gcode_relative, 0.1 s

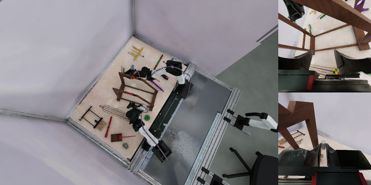R 503 -40 198, 84 53 13, 53 -85 1, 17. L 278 120 143, 38 -85 -36, -86 -18 -47, 80. Camera 128 300 1298, 15 -24 -96, -84 -54 1

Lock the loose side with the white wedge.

T1 G91 G1 X0.4 Y-0.6 Z-0.8 A0.0 B0.0 C0.0 S0.0
T2 G91 G1 X0.0 Y0.0 Z0.0 A0.0 B0.0 C0.0 S79.7
